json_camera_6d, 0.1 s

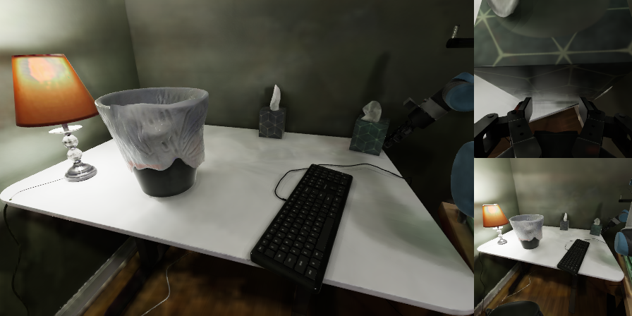R 610 -65 897, -48 63 61, 56 -32 76, 58. Camera 389, 0 -90 -44
{"arm": {"position": [0.610, -0.065, 0.897], "rotation": [-0.672, -0.713, 0.200, 0.563, -0.317, 0.763], "gripper": 0.058}}

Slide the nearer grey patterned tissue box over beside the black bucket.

{"arm": {"position": [0.596, -0.072, 0.912], "rotation": [-0.752, -0.653, 0.086, 0.443, -0.406, 0.800], "gripper": 0.058}}
